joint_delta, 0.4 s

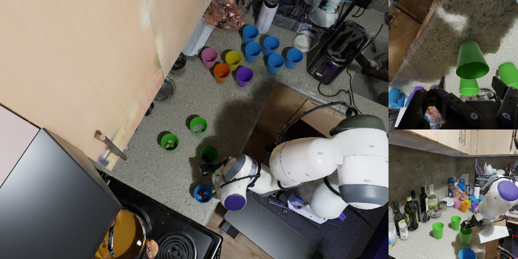R joints 12 -2 19 -159 -74 145 137, 369 132 124, 44 -38 -82, 64 77 -2, 87. Camera 285 389 1424, 17 -22 -96, -79 -61 0

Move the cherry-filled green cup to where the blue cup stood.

R511543512531485483545501
